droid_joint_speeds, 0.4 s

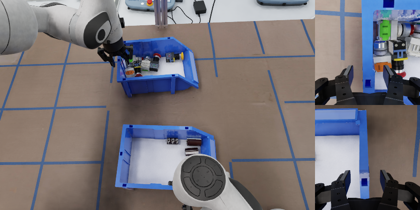R joints 16 -26 61 -166 43 145 86, 128 -67 128, 0 0 -100, -100 7 0, 47. L joints -4 31 -15 -105 10 135 -73, 613 169 122, -1 0 -100, 6 -100 0, 47. Camera 96 -13 791, 43 4 -90, -1 -100 -5

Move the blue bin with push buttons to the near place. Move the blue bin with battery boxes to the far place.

[-0.01, -0.01, 0.01, 0.00, 0.01, 0.00, -0.01, 0.45, 0.00, 0.00, 0.00, 0.00, 0.00, 0.00, 0.00, 0.45]
